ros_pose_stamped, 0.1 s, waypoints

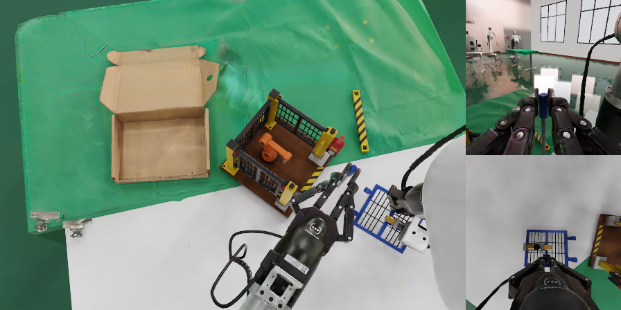R 278 -223 79, 12 -7 -99, 65 76 2, 8. L 305 -37 351, 72 -70 2, -70 -72 2, 12. Camera 148 184 988, 33 -5 -94, -15 -99 0
right_pose: {position: {x: 0.2782, y: -0.2227, z: 0.0788}, orientation: {x: 0.345, y: 0.936, z: -0.012, w: 0.069}}
right_gripper: {position: 0.0082}
left_pose: {position: {x: 0.3051, y: -0.0373, z: 0.3508}, orientation: {x: 0.651, y: -0.255, z: 0.659, w: 0.276}}
left_gripper: {position: 0.0116}

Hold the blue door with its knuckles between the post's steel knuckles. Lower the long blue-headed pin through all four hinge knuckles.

right_pose: {position: {x: 0.2946, y: -0.2195, z: 0.0873}, orientation: {x: 0.301, y: 0.948, z: -0.020, w: 0.098}}
right_gripper: {position: 0.0000}
left_pose: {position: {x: 0.3095, y: -0.0070, z: 0.3219}, orientation: {x: 0.669, y: -0.221, z: 0.669, w: 0.236}}
left_gripper: {position: 0.0000}
